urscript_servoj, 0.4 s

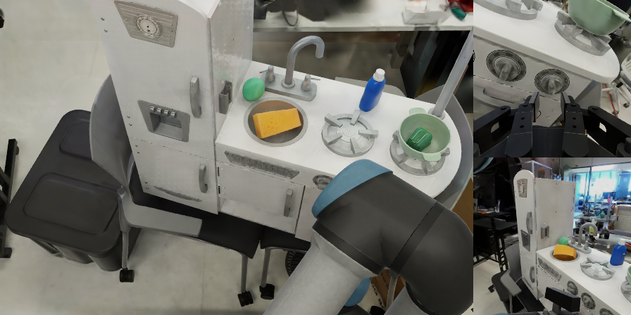R joints -218 -30 121 -244 -80 -32, 599 -235 57, 80 -39 -45, -21 -89 40, 28. Camera -8 61 1138, 57 3 -82, 6 -100 0
servoj([-3.7969, -0.5189, 2.1205, -4.2619, -1.3928, -0.5579])
rq_move(171)

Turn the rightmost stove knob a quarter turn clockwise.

servoj([-3.7865, -0.4929, 2.0486, -4.2157, -1.4054, -0.5425])
